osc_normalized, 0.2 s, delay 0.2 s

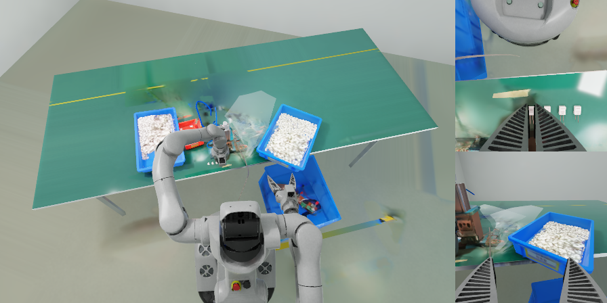R 332 -256 172, 92 1 -38, 2 -100 2, 119. L 518 62 15, 7 0 -100, -10 99 0, 8. Camera -187 48 1417, 48 -2 -87, -5 -100 -1

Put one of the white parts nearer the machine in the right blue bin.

[0.000, 0.000, 0.000, 0.000, 0.000, 0.000, -0.98, 0.000, -0.013, 0.039, 0.000, 0.000, 0.000, 0.93]
